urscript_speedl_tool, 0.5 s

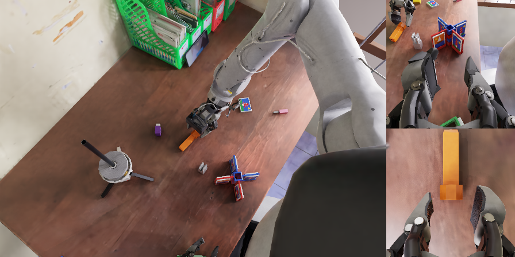R 13 881 330, -45 75 -48, -73 0 68, 51. L 39 719 -44, 48 22 85, 87 -2 -49, 31. Camera 903, 0 93 36, 100 0 0

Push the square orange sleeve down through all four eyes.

speedl(in_tool([-0.001, 0.001, -0.001, 0.00, -0.02, 0.00]), a=5) # right
rq_move(255) # right
speedl(in_tool([0.000, 0.000, 0.000, 0.00, 0.00, 0.00]), a=5) # left
rq_move(188) # left
